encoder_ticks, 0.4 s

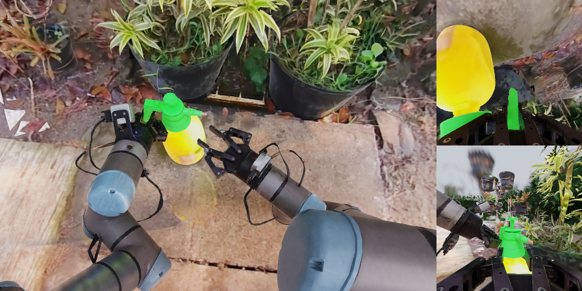R joints 84 -54 126 -252 -28 -179, 535 2 247, 57 82 0, 82 -57 0, 42. L joints 49 -79 132 -192 -54 -7, 602 172 219, 85 4 -53, 12 95 28, 20. Camera 264 -44 867, 37 3 -93, 7 -100 0
3001,1433,3478,-824,1725,15,42,2607,1154,3551,-140,1436,1964,20

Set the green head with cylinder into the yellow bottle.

2994,1428,3485,-826,1731,15,42,2607,1165,3556,-154,1436,1964,0
